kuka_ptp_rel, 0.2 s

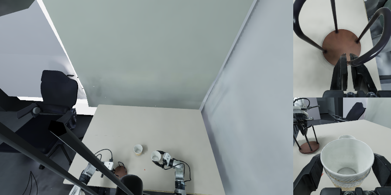R joints -23 -39 -7 5 32 13 70, 306 -123 139, 39 91 -14, 92 -40 0, 71. L joints -21 77 -18 0 -27 -2 -80, 207 176 75, -8 -65 -75, -99 11 2, 6. Camera -46 -65 1106, 71 3 -71, 5 -100 1

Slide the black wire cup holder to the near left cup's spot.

R: GRIP(68.6)
L: PTP_REL {A1 -0.30, A2 1.73, A3 -3.58, A4 1.43, A5 -1.69, A6 -3.11, A7 2.00}
L: GRIP(0.0)
